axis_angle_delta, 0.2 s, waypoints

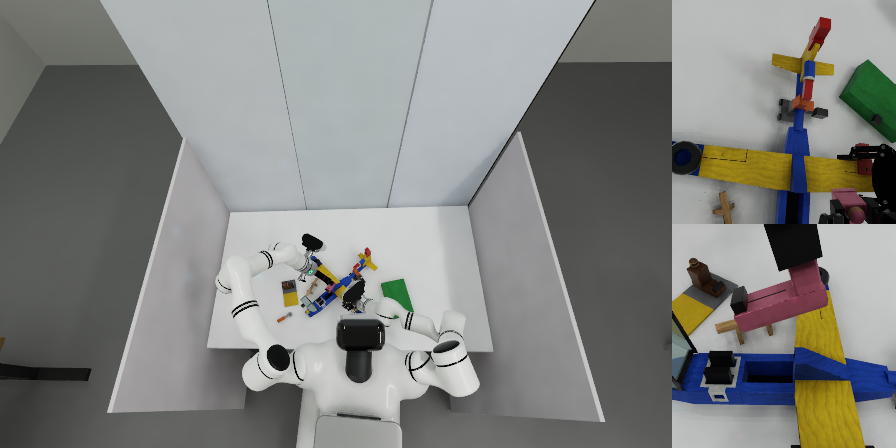R 305 10 68, 37 33 -87, 66 -75 0, 48. L 345 95 191, -4 -44 -90, -61 -70 37, 22. Camera -90 41 1522, 46 2 -89, 0 -100 -2

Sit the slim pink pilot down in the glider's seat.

right position: 0.0 0.0 0.0; gripper: 0.4
left position: 0.2 1.9 -0.2; rotation: 0.67 -0.11 -0.73 9.6; gripper: 0.0
